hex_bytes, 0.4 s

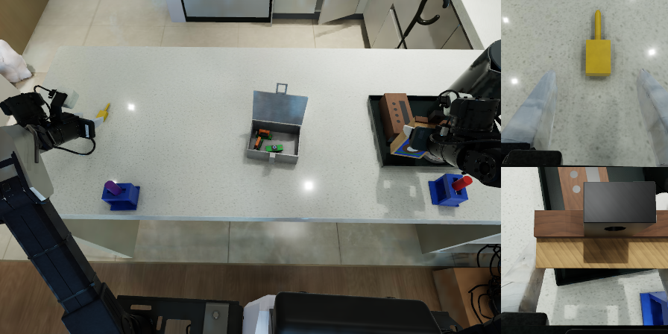R 410 560 358, 13 71 69, 98 0 -19, 76. L -449 652 461, 18 64 74, 97 1 -24, 55. Camera 691, 0 90 43, 100 0 0

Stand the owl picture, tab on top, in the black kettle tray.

7837DF8BE7FF7F67FEA3A8008008008058077FD731
